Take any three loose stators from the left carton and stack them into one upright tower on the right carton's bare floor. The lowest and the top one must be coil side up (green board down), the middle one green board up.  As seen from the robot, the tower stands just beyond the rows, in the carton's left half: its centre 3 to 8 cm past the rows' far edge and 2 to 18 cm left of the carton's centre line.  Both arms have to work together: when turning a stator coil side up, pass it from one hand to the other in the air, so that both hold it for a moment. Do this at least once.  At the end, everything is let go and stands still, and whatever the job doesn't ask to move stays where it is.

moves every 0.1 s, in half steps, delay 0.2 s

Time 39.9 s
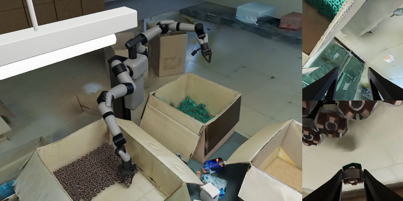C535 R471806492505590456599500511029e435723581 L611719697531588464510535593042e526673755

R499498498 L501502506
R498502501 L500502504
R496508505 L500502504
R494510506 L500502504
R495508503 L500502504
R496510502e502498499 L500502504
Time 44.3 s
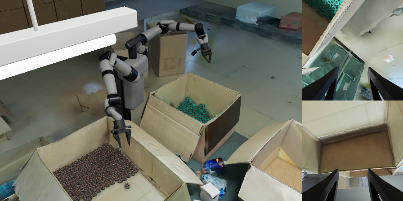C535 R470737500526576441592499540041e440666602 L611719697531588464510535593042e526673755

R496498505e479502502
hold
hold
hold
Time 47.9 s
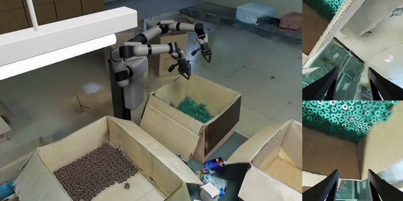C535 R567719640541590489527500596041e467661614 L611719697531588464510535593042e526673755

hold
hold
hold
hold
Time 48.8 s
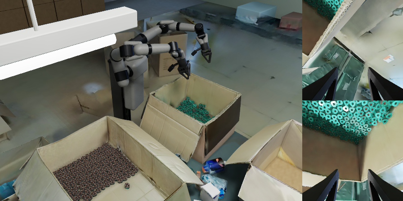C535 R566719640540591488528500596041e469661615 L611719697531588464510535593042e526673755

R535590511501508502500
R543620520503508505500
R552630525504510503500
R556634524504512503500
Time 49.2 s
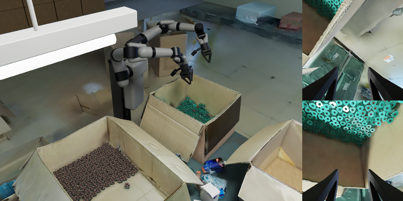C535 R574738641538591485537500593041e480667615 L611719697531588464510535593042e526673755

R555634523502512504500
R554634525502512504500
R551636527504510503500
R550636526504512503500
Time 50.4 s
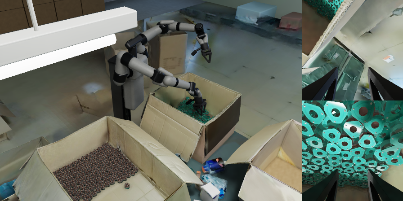C535 R600802645529593479557501582041e514709626 L611719697531588464510535593042e526673755

R508516511
R508510511
R509508509
R507504510
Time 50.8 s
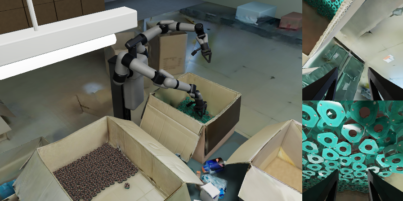C535 R601805645529593479557501582041e515711627 L611719697531588464510535593042e526673755

R506502511
R506498511
R506498511
R506498511
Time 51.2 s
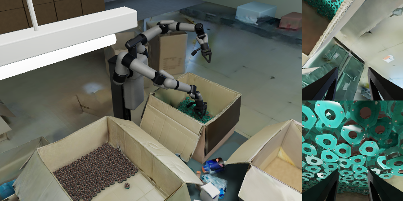C535 R601806645529593479557501582041e515712628 L611719697531588464510535593042e526673755

R506498511
R506498511
R504498507
R504498503
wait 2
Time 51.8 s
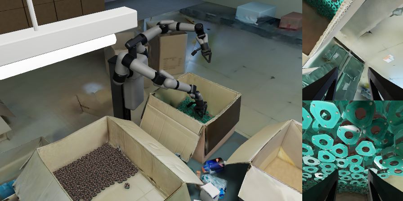C535 R601806646529593480557500582041e515713628 L611719697531588464510535593042e526673755

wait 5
R500502500500500500495
R501506502500500500495
R501510502500500500492
R501512502500500500495
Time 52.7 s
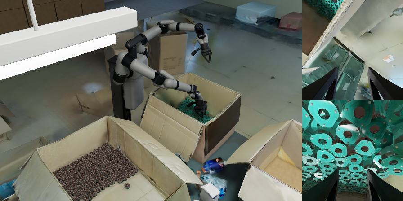C535 R602806646530593480557500582035e516713628 L611719697531588464510535593042e526673755

R503514501
R503514501
R501510502
R501506502
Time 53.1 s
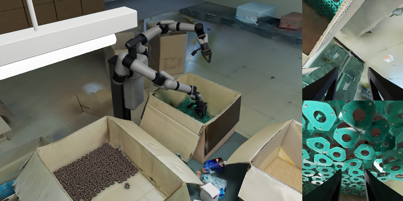C535 R602809646530593480557500582032e516715629 L611719697531588464510535593042e526673755

hold
hold
hold
hold
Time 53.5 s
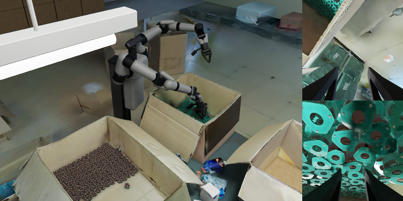C535 R602810646530593480557500582032e516716630 L611719697531588464510535593042e526673755

R500502500
R501504497
R501508497
R503510496
R502510499
R503510501
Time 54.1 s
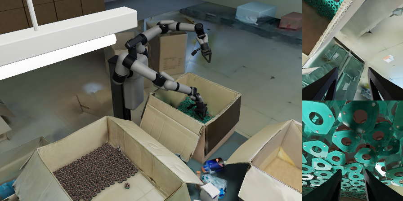C535 R603811645530593480557500582032e516717631 L611719697531588464510535593042e526673755

R503508501
R503506501
R500502500500500500495
R500502500500500500495
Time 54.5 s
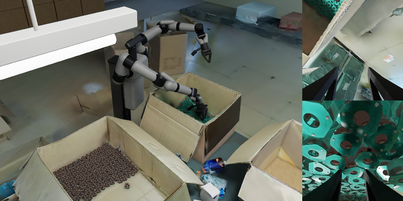C535 R603813645530593480557500582032e517718631 L611719697531588464510535593042e526673755

R500500500500500500490
R500500500500500500490
R500500500500500500490
R500500500500500500495
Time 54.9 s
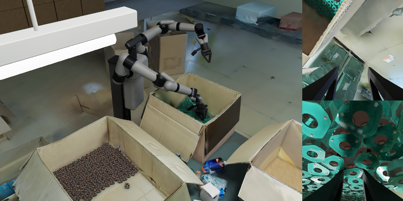C535 R603813645530593480557500582026e517718632 L611719697531588464510535593042e526673755

R500500500500500500495
R500500500500500500495
R500500500500500500505
hold
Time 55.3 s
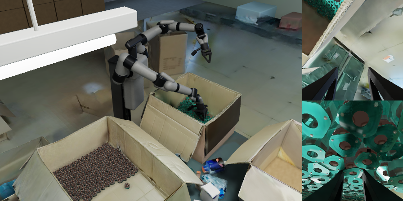C535 R603813645530593480557500582026e517718631 L611719697531588464510535593042e526673755

hold
R500494500
R500488500
R499470498
R497456499
R494432485500506496500
R488416477505512493500
R476396454511522483500
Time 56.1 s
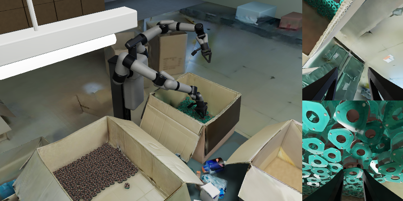C535 R603805648531593483556497583026e514712627 L611719697531588464510535593042e526673755

R464386433517534473500
R454376422523540467500
R453368421527544465500
R452366426528544463500
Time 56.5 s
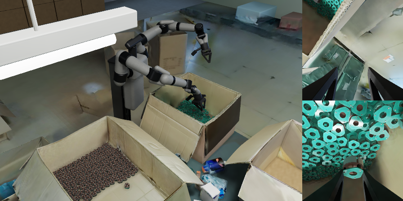C535 R596779640547588490569471566026e500695612 L611719697531588464510535593042e526673755

R452366431528544463500
R450366431529542464500
R451366429529542464500
R438378417526540472500
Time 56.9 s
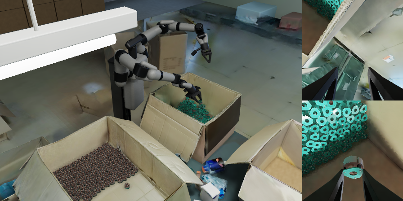C535 R586753629566575491572441535026e479682601 L611719697531588464510535593042e526673755

R428390411523536479500
R420404397518530486500
R412418390514526492500
R402444384508520502500
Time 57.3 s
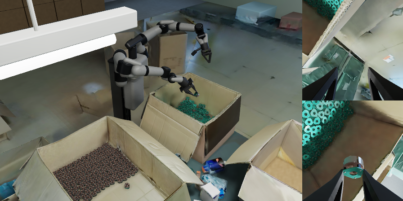C535 R572733612573567487568428510026e455676598 L611719697531588464510535593042e526673755

R399462386504512512500
R395488384501506520500
R395500375500506525500
R394508373497504529500
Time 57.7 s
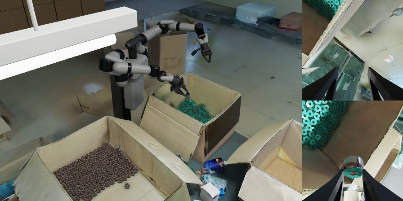C535 R553726591566574486575434505026e434675601 L611719697531588464510535593042e526673755

R395508379494500528500
R396510381494500528500 L492502486505500502500
R397510383497500529500 L486504474508500502500
R400508385497500529500 L471508436513502502500
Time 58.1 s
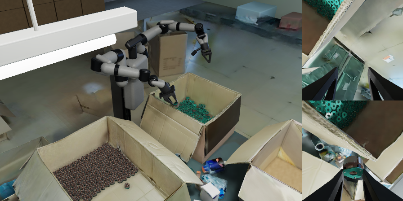C535 R535728569552584484585449508026e425676603 L611720698530589465509533594042e526672754

R398512385497500529500 L456512405518504504500
R397514387497498529500 L441516380524506507500
R397514387495498530500 L438516370529506507500
R402516391495498530500 L434528367529506507500
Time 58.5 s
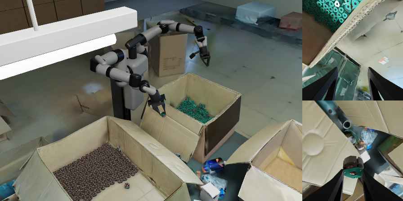C535 R512729542533593482594469511026e427677601 L603723679526594479508520598042e528670746

R408516395497496529500 L434538367529506507500
R408526395497498529500 L451578395527506508500
R408536395497498529500 L468608418523504508500
R414558403496498527500 L492642459519498510500
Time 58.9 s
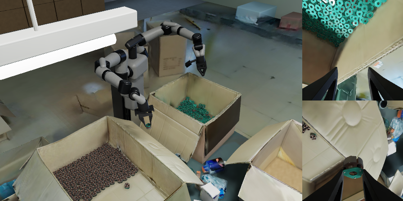C535 R491732519514597479598489514026e437680594 L592732655521598495511503599042e535671732

R423576410495500521500 L510652488515496508500
R436610427495500516500 L516650496510496506500
R443632440495502512500 L514648492510498506500
R455646458492504506500 L510648490510500506500e538570444
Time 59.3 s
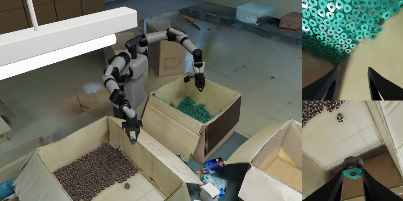C535 R478743502504596474599500515026e446688587 L593758652517598504509494599042e543678721

R463642470490508498500 L508648489510498506500
R472632481490506494500 L508634489508498507500
R476622481488504495500 L505622488506500506500
R483602489492504498500 L502596492505500504500
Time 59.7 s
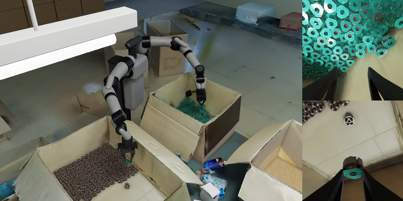C535 R472776494503594466599501511026e445701583 L597789651513598512507487599042e550693711

R488588495 L497574495
R496566497 L500548496
R504550498 L501534497
R503532496 L502526499
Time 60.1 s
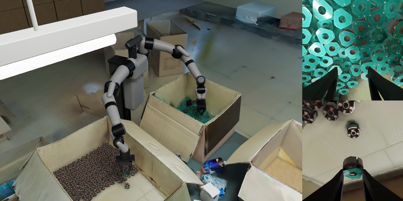C535 R469792493503593464599501510026e446707582 L598802651512598514508485599042e553703706

R502522495 L500522496
R500514496 L500514496
R501510497 L498510496
R500504496 L498506496
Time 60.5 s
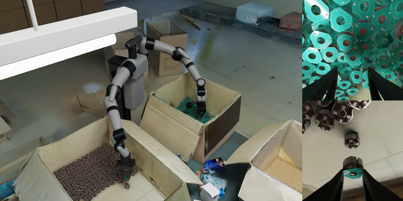C535 R469798494503593464599501510026e448711581 L598806652511598514507485599042e553706705

R501500493 L500506496
R501498493 L500504496
R501496497 L497502495
L497500495
